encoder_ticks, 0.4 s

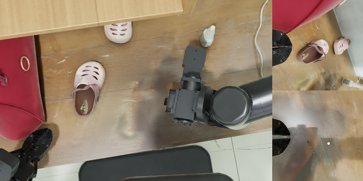R joints -78 -43 119 -133 -148 -29 -70, 266 -100 28, 5 -2 -100, -34 -94 0, 5. L joints 73 45 26 -141 28 13 -14, 241 246 88, 62 -48 -62, -62 -79 0, 0. Camera 160 30 1069, 16 -2 -99, -15 -99 0
1159,1555,3399,540,361,1723,1248,5,2880,2562,2341,445,2362,2196,1890,0

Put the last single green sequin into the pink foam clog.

1164,1653,3334,578,305,1691,1226,4,2880,2562,2341,445,2362,2196,1890,0
